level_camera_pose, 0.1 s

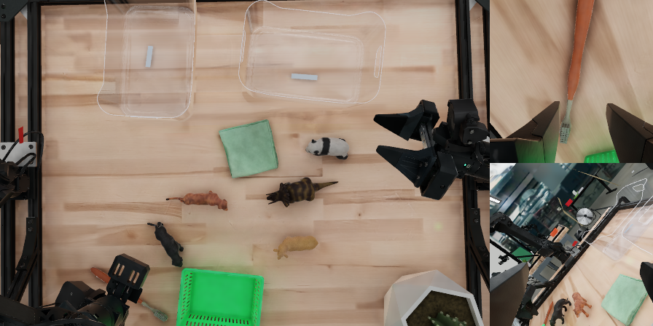R 205 661 67, -97 0 25, 17 75 64, 80. L -231 800 -230, 4 100 -6, 41 4 91, 34. Camera 870, -1 100 4, 100 1 0
R551665267403500525517575564080 L442700193504600494541504591034

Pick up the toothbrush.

L442701192503600496545502589033
